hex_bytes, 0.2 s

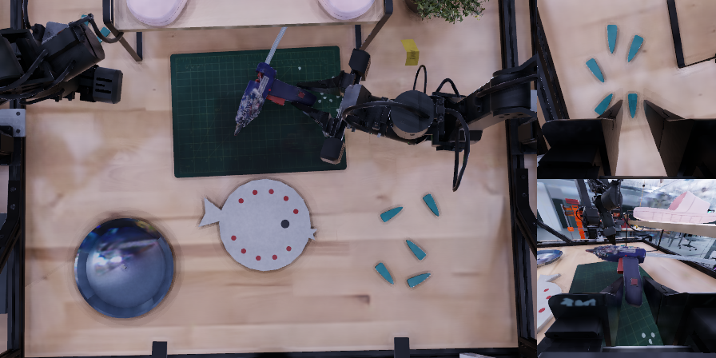R 49 768 179, -93 22 30, 30 -3 95, 26. L -317 814 219, 5 97 25, 98 -1 -17, 27. Camera 844, 0 100 6, 100 0 0

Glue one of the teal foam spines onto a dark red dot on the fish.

800800800800800800FFF7EB7F486C8058047F3A90
